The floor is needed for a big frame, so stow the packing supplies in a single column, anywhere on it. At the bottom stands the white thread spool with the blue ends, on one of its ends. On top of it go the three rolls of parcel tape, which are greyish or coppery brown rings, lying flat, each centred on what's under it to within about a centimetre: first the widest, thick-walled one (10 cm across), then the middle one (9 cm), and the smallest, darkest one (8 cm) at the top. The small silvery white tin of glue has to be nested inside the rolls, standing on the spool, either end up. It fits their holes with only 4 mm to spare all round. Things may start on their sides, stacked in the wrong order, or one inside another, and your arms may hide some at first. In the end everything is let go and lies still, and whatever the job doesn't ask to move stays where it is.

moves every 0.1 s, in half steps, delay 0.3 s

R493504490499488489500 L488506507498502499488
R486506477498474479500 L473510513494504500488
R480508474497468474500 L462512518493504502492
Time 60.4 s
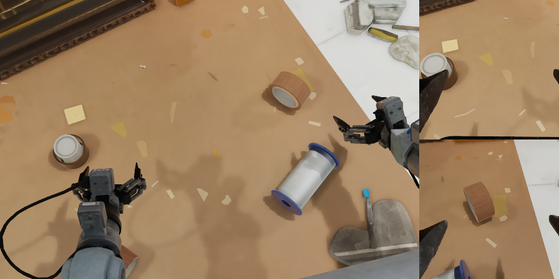C572 R579748349462560571588499548102e632679211 L447748316492559580600501509101e450692167

R481512472497470474500 L463510521493504502500
R480514474496470476500 L464516519491504502500e448500531
R480514476496470476500 L461516520494504500500e441496533
R482514476497470474500 L461522520493506502500
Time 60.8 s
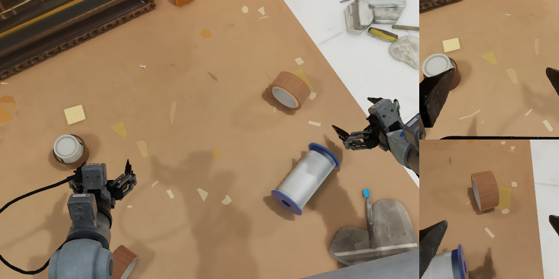C572 R577749345461567563577487562102e638674216 L443751318495562578600501506090e445692170

R480514476497468474500e534462557 L464526519491506502500
R480516476497468474500e531464561 L463526521491506502500
R482516476497470474500 L463526521491506502500e445490541
R478516475496470476500 L464526519490506499500e443486540
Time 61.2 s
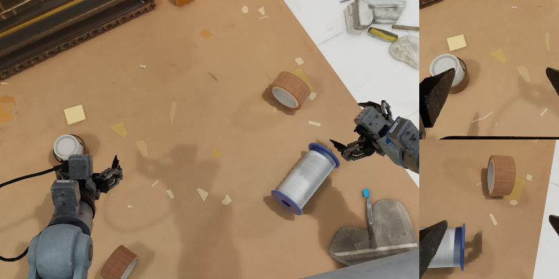C572 R574753340462576553559476577102e645667225 L436754322497566575600502502090e436692177

R479516478496470476500 L462526518491506502500
R481516478496470476500 L466526518491506502500
R481516478496468476500 L466528518491506502500
R481516478497468474500 L466524518493504502500e454480539
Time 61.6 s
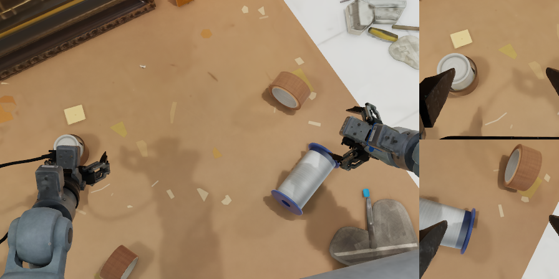C572 R571757335467584543535469588102e649662236 L428759326501571571600502498090e426690185

R481516478497470474500 L469522514494504500500e452478537
R479514478496470476500 L472520513493506502500
R481514478496470476500 L475520514494504500500
R481516480498470477500 L475518514494502500500
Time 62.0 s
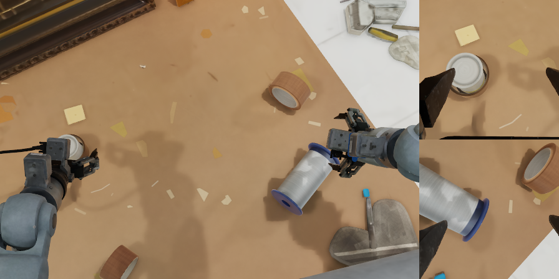C572 R568761330475591534508467594102e649661246 L422764330503575567600502494090e419688192

R479518478498470477500 L474520511493502502500e470482533
R480518476496470476500 L476516510494504500500e467478530
R479516478496470476500e469536529 L479512509496504501500
R481516480496470476500e464540523 L483512510498502501500
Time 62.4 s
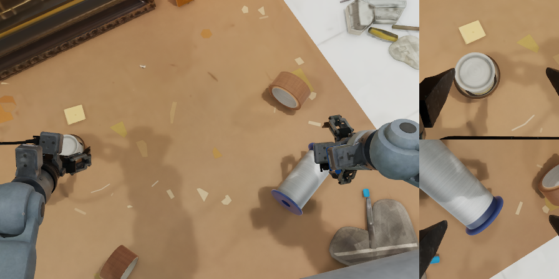C572 R566764326486595528481469593102e646664255 L418768332505577563600501491090e415687198

R480520476494472476500 L485512508498502501500
R483520479496470476500 L485510508496502501500e477482525
R481518478496470476500 L483508508e474478526
R490512485498482485500e475528508 L486504506
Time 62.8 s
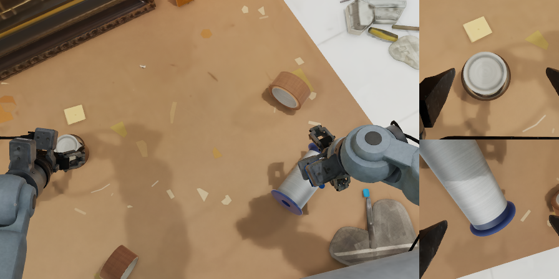C572 R563768322499597524456478587102e641670261 L414770334506579561599502489090e411684203

R489510489497484489500e475528501 L493508502498502501500
R496514484496484484500 L495506505
R490512485498484485500 L493504504
R493508490498490491500 L495502503e482484512
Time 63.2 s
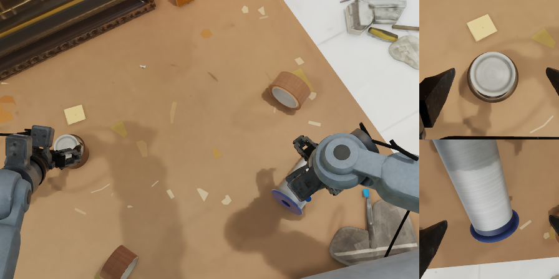C572 R560770318509597523439487578102e635675266 L412772335506581559599502488090e407681206

R494506492498490491500 L497502503498502499500e480480513
R496508493499488489500 L491502502
R491510487497486489500 L493504502
R495510488497486487500 L493504502
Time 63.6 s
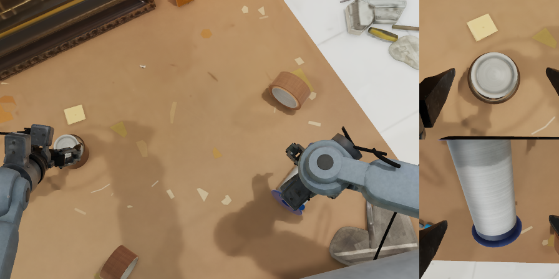C572 R559772316515596523431493572102e630678268 L411773336506581558599501487090e406680208

R494506492498490491500 L495502503e489486511
R497504495 Le489488509
hold
hold
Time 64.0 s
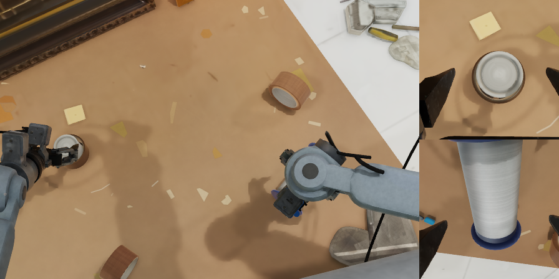C572 R558774314521595524424500565102e627680271 L410773336507581558599501487090e405679209

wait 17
R500530500
R500556500
R506546493
R505538495
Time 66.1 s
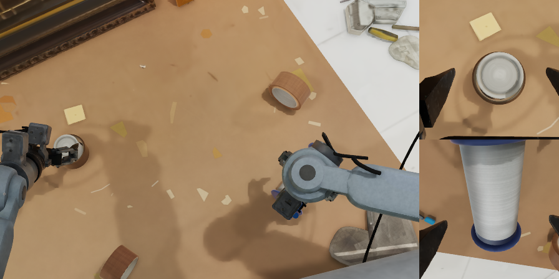C572 R557775314521595524424501564102e626681271 L410773336507581558599502486090e403677210

R502538499
R504536495
R504530495
R501524498
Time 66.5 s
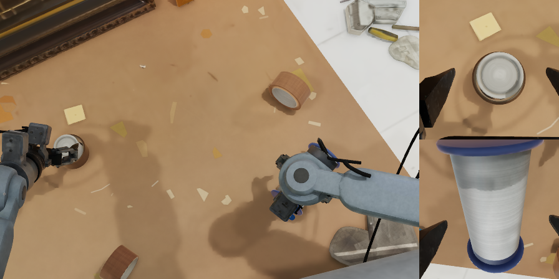C572 R557783314521595524424501564102e624683270 L410773336507581558599502486090e403677210

R503522497
R503518497
R501516496
R501516498
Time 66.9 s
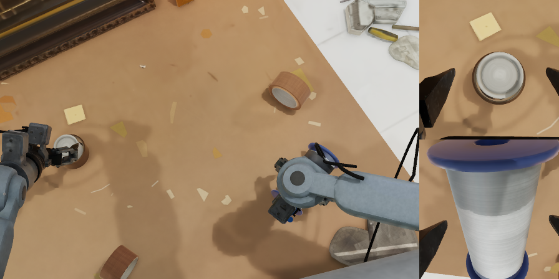C572 R557789314521595524424501564102e622685269 L410773336507581558599502486090e403677210

R501516498e496510484
R501516496e497510482
R501510496
hold
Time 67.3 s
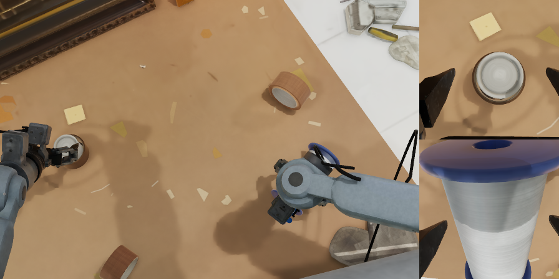C572 R557792314521595524423501564102e621686268 L410773336507581558599502486090e403677210

hold
hold
hold
hold
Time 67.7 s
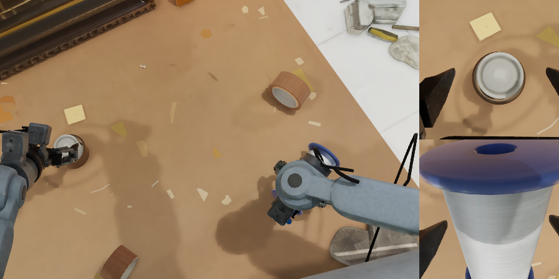C572 R558794314521595524424501564102e620687267 L410773336507581558599502486090e403677210

R500500500500498500460
R500500500500498500460
R502500499500500500460
R502500499500500500460
R501500498500500500460
R501500498500500500460
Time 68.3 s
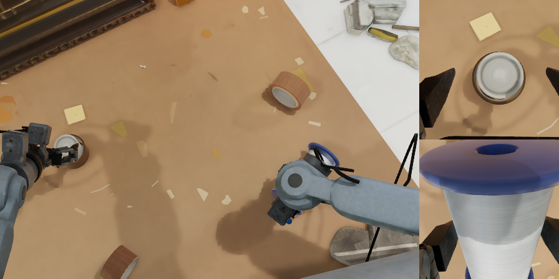C572 R557794314521595524423501564074e620687267 L410773336507581558599502486090e403677210

R492480500498504506490
R483460501497506512490
R461454514494510523490
R445458518491516533490
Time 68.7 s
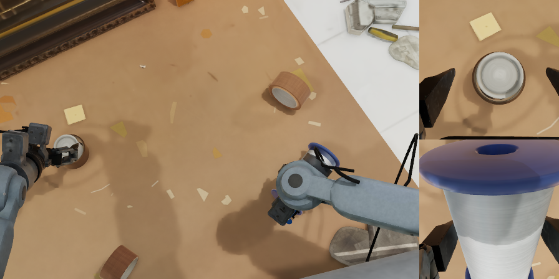C572 R558793313521595523424501564074e621687266 L410773336507581558599502486090e403677210

R442462523491518533490
R442466521491516533490
R438468520491516533490
R443470519491518533490
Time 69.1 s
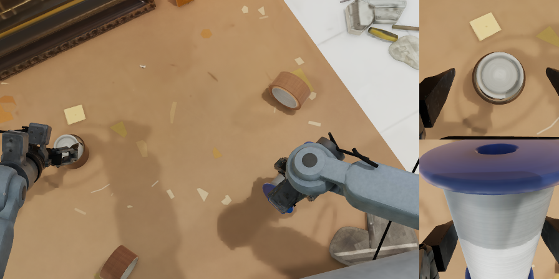C572 R550786313506599515430493571074e624685266 L410773336507581558599502486090e403677210

R440472521491518533490
R441474519489518532490
R438476520489518532490
R440476521491518533490
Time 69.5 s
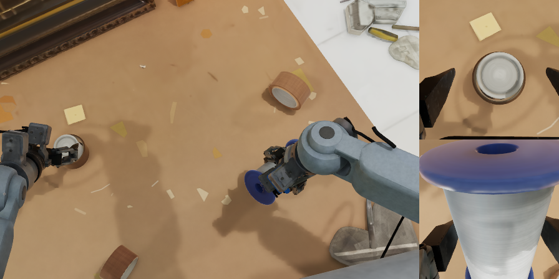C572 R537780316483598507442484580074e625686263 L410773336507581558599502486090e403677210

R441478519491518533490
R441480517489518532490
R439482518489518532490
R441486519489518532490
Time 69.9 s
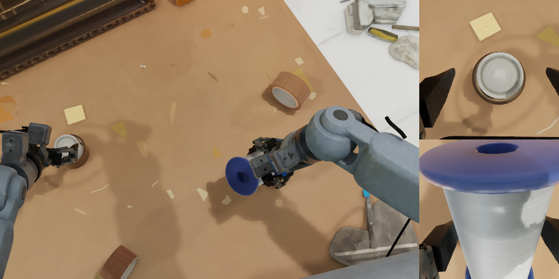C572 R525775319461592502457479588074e623688260 L410773336507581558599502486090e403677210

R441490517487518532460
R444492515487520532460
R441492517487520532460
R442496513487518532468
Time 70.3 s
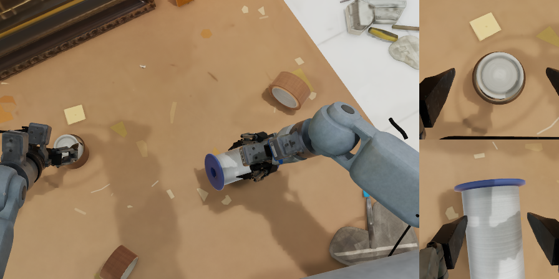C572 R511771321440580501474479594055e618693256 L410773336507581558599502486090e403677210

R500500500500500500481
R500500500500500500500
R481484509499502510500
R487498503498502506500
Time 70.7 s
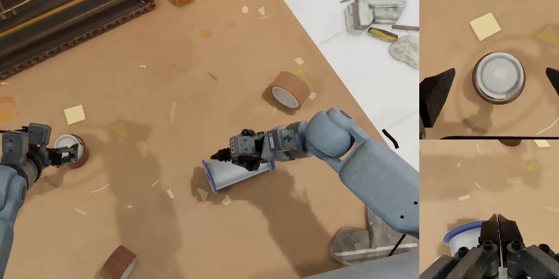C572 R501770323426567503488483598001e612697253 L410773336507581558599502486090e403677210

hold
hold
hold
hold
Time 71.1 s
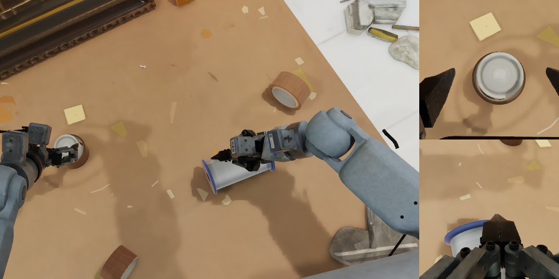C572 R500769324425566502488483598000e612697253 L410773336507581558599502486090e403677210

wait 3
R507502498504500485540
R518504497511500468540
R515496492514496464540
R513494491514496466540
R513498491514496466540
R513500491514496466540
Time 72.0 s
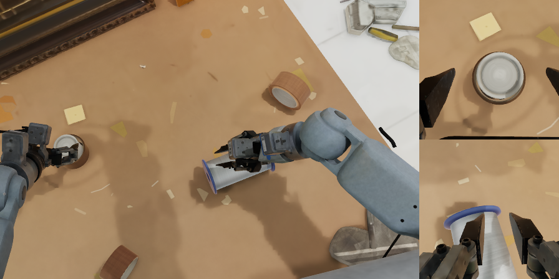C572 R504771324436577506486481597033e613696254 L410773336507581558599502486090e403677210

R513502491514496466534
R513502491512496466521
R511502491512496466510e465512519
R510502494514496464500e449526498
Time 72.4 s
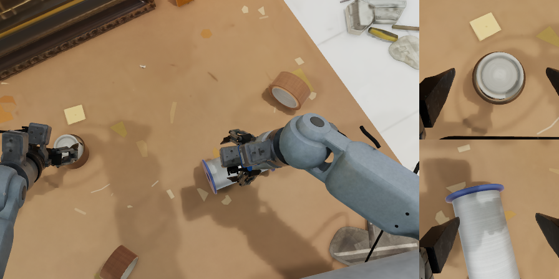C572 R509772323458590514480476595086e612696258 L410773336507581558599502486090e403677210

R499500489505498481500
R497502487504500487500
R515504498508500477500e453526468
R506508487504500478500e449526467
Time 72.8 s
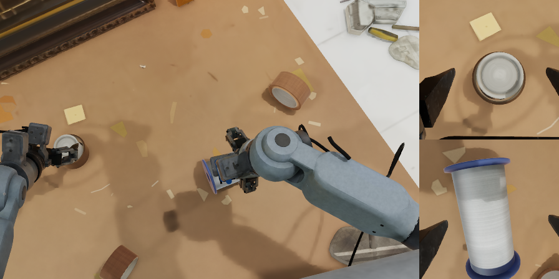C572 R512774322481596522472474592101e605698260 L410773336507581558599502486090e403677210

R509508490503500480500
R512508495506500479500
R512506495508500477500e453516476
R503506490504500487500e460516466
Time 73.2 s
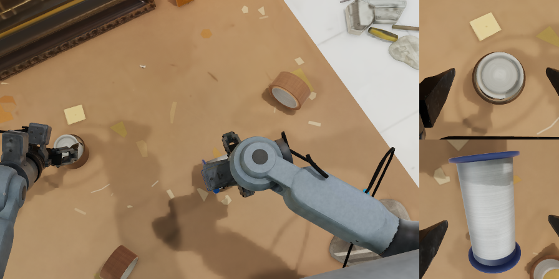C572 R514774321496596526467474591101e596702256 L410773336507581558599502486090e403677210

R499508489
hold
hold
hold
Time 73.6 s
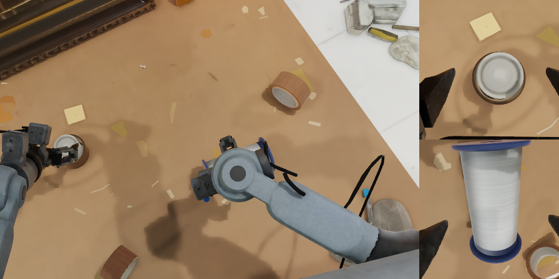C572 R516776320507595530464474590101e589705252 L410773336507581558599502486090e403677210

hold
R498528508
R496552513
R502544507e469510469
R502538507e466510466
R499540504
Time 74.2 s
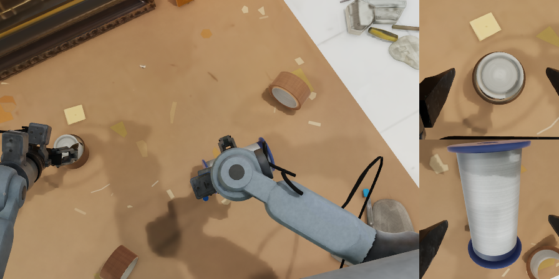C572 R515779322507595531464474589101e588705251 L410773336507581558599502486090e403677210

R505534505
R501528504
R498524506e482502489
R500520506e482502489
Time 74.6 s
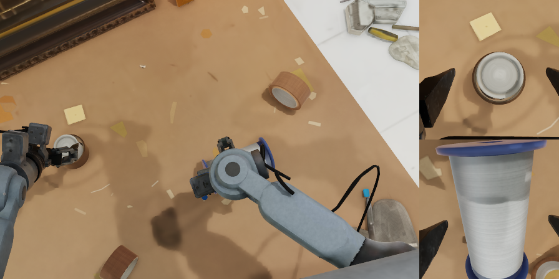C572 R515787323507595530464474590101e583707247 L410773336507581558599502486090e403677210

R501516502
R501514502
R499514504
R498514506
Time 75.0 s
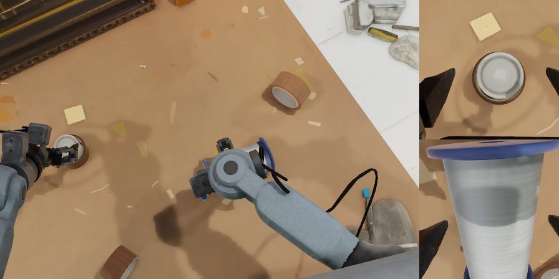C572 R515791325507595530464474590101e580707245 L410773336507581558599502486090e403677210

R498512506
R499506504
hold
hold
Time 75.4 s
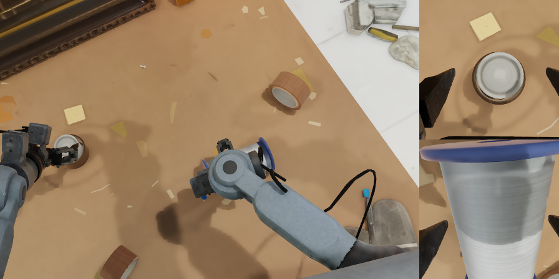C572 R515794325508595530464474590101e579707245 L410773336507581558599502486090e403677210

hold
hold
hold
hold
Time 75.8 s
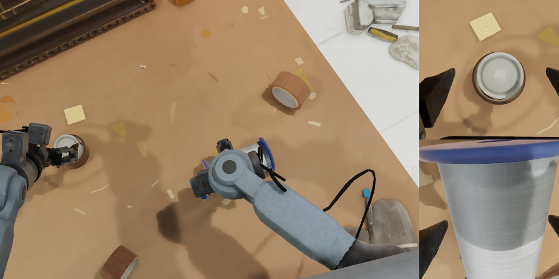C572 R515795325508595530464474590101e579707246 L410773336507581558599502486090e403677210

R500500500500500500460
R500500500500500500460
R500500500500500500460
R500500500500500500460
R500500500500500500460
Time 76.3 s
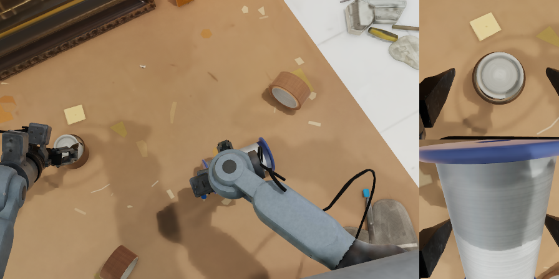C572 R515795325508595530464474590083e579707246 L410773336507581558599502486090e403677210

R500500500500500500460
R498478499499502510490
R496456499499504518490
R496448505498508529490
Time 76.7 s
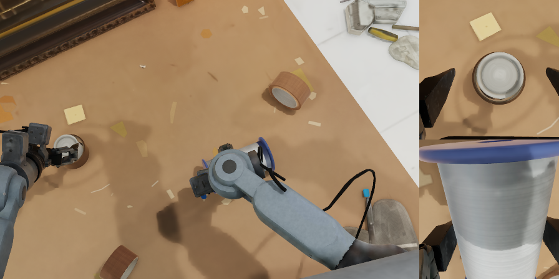C572 R515795325508595530464474590074e579707245 L410773336507581558599502486090e403677210

R490452507498510537490
R493456510498512537490
R490458506498512537490
R485460508499510535490
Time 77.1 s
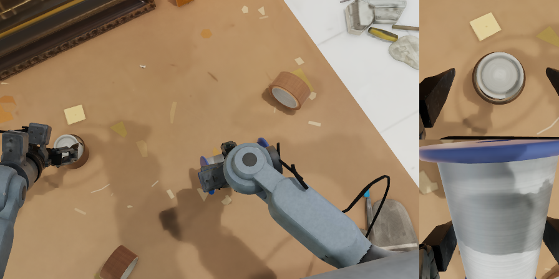C572 R513788324493596527472472592074e584707241 L410773336507581558599502486090e403677210

R484464506499510535490e533494480
R479466509498512537490e533492486
R479470509497510534490
R473474507497510534490
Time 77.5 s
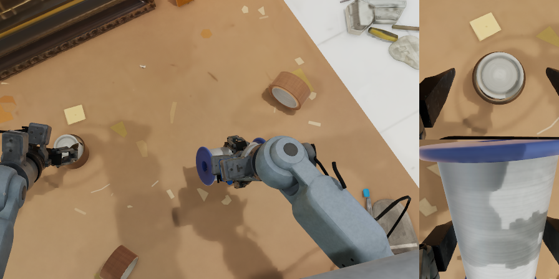C572 R509780325469591526487469594074e588706234 L410773336507581558599502486090e403677210

R471478508498512537490
R469486506496512536490e519494491
R470492504494510536490e526494503
R469496506497508534490
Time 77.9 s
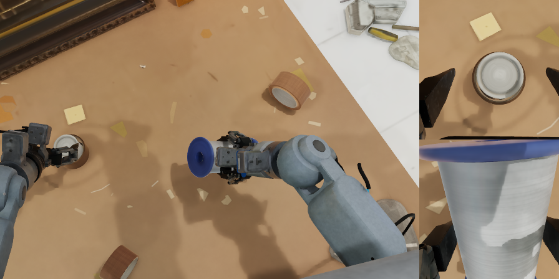C572 R503774327447581527503470595074e591706230 L410773336507581558599502486090e403677210

R465496505497510534490
R466500503495510534490e501500502
R465502505494510536490e507500512
R467508505497508534490
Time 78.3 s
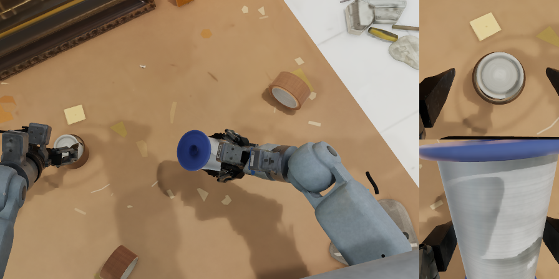C572 R495771328429564530517475595074e593705229 L410773336507581558599502486090e403677210

R464508502497508534490
R479508502497506520490e503500519
R484508506497506518490e513500527
R478502504498504520490
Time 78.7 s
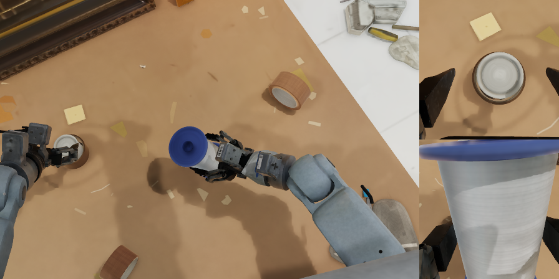C572 R488771329417544533529484594074e591706229 L410773336507581558599502486090e403677210

R476508497497504520490
R484504500498502514490
R489504503499502512490e509500527
R488500507499504512490e512498532
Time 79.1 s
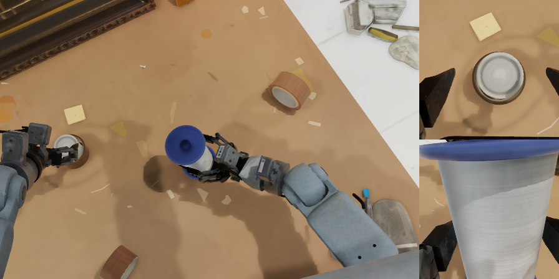C572 R484772330413532537536491593074e590706233 L410773336507581558599502486090e403677210

R484506500499502512490
R482504497500502515490
R485504500499502512490
R493502502e505498520
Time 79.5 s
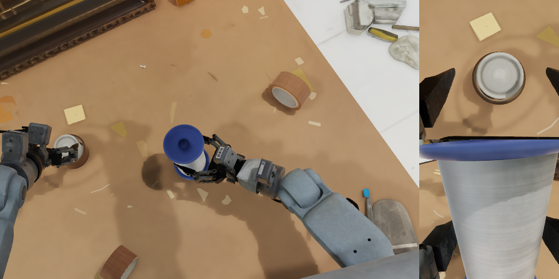C572 R481773330411524539539496592074e589706237 L410773336507581558599502486090e403677210

R497496503e512498516
R496496499
R496494499
R498494501
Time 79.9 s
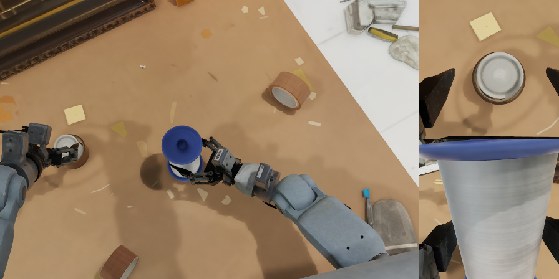C572 R479774330410519540541500591074e587707239 L410773336507581558599502486090e403677210

R498494501
R498494501
R498496499
hold
hold
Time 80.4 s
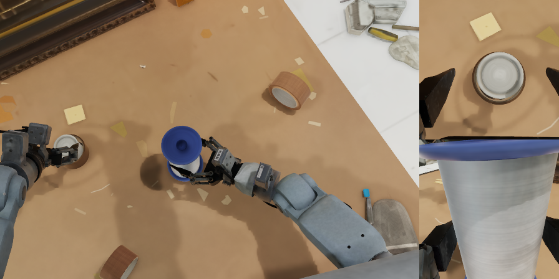C572 R479774330410519540540500592074e587707240 L410773336507581558599502486090e403677210

hold
R500508500
R499514502
R498520499
R496516499e507498521
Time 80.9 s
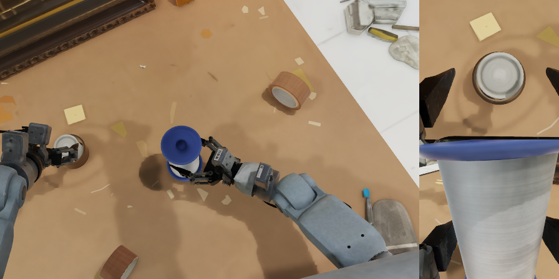C572 R479773330410518540540499592074e587707240 L410773336507581558599502486090e403677210

R498516499e510496524
R501518498
R501520498
R501514498
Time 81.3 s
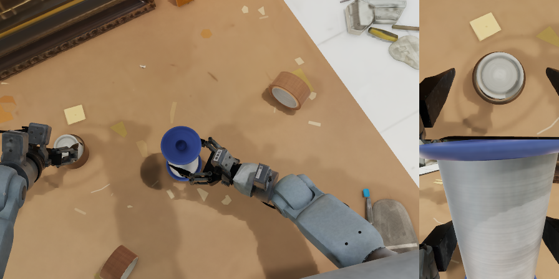C572 R479776331410517540541500591074e587707243 L410773336507581558599502486090e403677210

R498508499
Re506498510
Re506498508
R501504498
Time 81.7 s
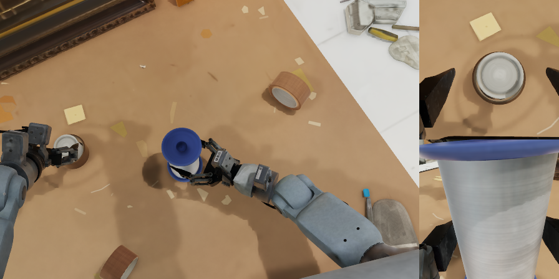C572 R479778331410518540540499592074e587706245 L410773336507581558599502486090e403677210

R502504499
hold
hold
hold
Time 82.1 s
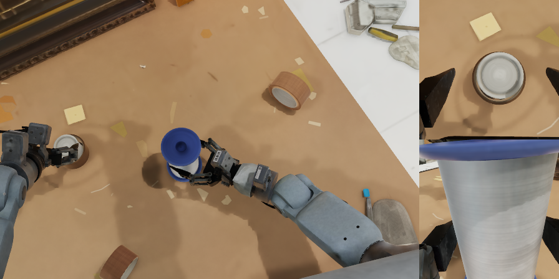C572 R479778331410518540540499592074e587706246 L410773336507581558599502486090e403677210

hold
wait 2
R500500500500500500528
R500500500501500498528
R500500500501500498525
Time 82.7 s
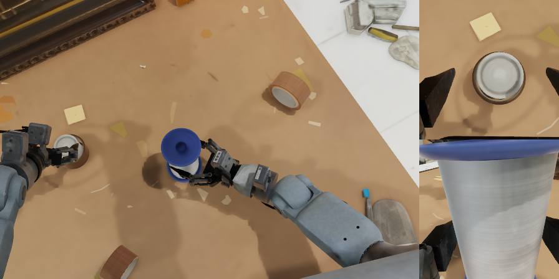C572 R479778331410518540540500592074e587706246 L410773336507581558599502486090e403677210

R501502498500500500509
R501504496
R501504496
hold
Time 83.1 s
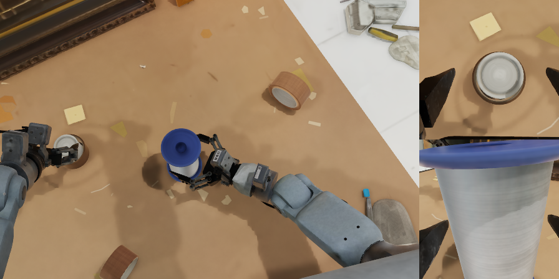C572 R478778331410518540540499591100e587706246 L410773336507581558599502486090e403677210

hold
R526494489
R552488477
R570490472
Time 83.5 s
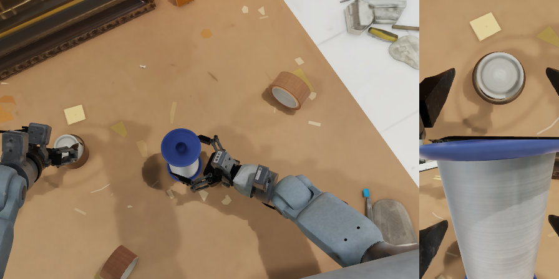C572 R479779331410518540540499591101e588706246 L410773336507581558599502486090e403677210

R543492481
R540486482
R552478477
R570482474
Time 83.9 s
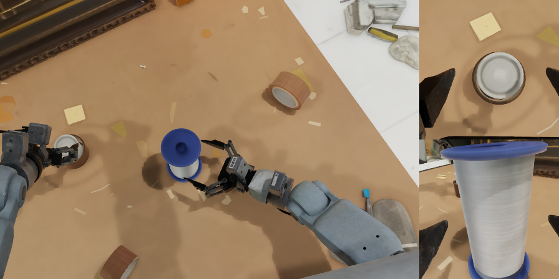C572 R488777326410519540540499591101e596705241 L410773336507581558599502486090e403677210

R540488482
R540466482
R555438476
R561416475
